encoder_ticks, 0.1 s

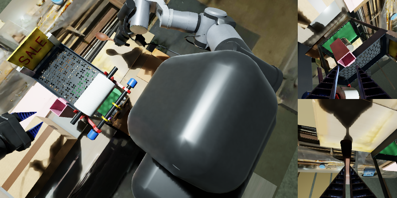R joints -30 -49 17 -96 -48 68 103, 490 -278 139, 42 13 -90, -24 97 3, 10. L joints -71 69 -44 -77 109 80 12, 473 188 337, 16 -49 -86, 76 -50 42, 40. Camera 113 25 950, 10 -16 -98, -86 -51 0
1712,1495,2245,955,1507,2822,3216,10,1238,2835,1547,1166,3292,2956,2186,40

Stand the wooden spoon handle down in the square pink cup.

1694,1474,2211,870,1439,2858,3203,0,1289,2913,1587,928,3246,2820,2154,30
